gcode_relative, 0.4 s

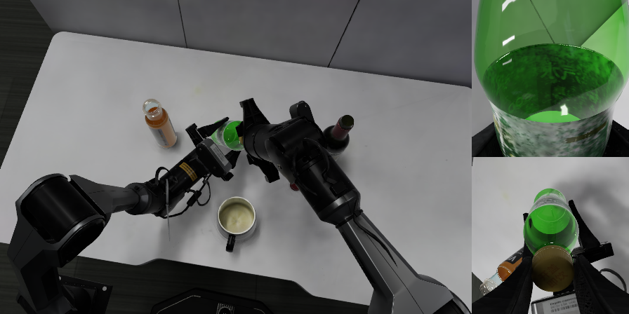R 354 -3 243, 37 32 -87, -76 -45 -48, 30. L 408 41 119, 83 -53 -20, -55 -67 -50, 60. Camera 99 -23 864, 33 6 -94, 17 -98 0

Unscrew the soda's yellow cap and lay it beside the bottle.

T1 G91 G1 X-0.4 Y-0.4 Z0.0 A-18.1 B-7.2 C35.9 S0.0
T2 G91 G1 X0.2 Y0.3 Z-0.2 A0.0 B0.1 C0.1 S19.6
